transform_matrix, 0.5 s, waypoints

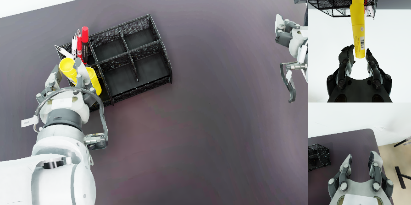R 522 -358 213, 82 -12 -56, -15 -99 -1, 51. L 520 77 230, 89 -19 -41, 16 98 -11, 31. Camera 221 0 914, 28 -8 -96, -26 -97 0
right matrix: 0.554 -0.153 0.818 0.522 -0.091 -0.988 -0.124 -0.358 0.828 -0.005 -0.561 0.213; gripper: 0.051
left matrix: -0.420 0.161 0.893 0.520 -0.029 0.981 -0.191 0.077 -0.907 -0.106 -0.407 0.230; gripper: 0.031

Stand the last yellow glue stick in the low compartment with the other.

right gripper: 0.050
left matrix: -0.330 0.256 0.909 0.512 0.083 0.967 -0.242 0.070 -0.940 -0.004 -0.340 0.226; gripper: 0.000
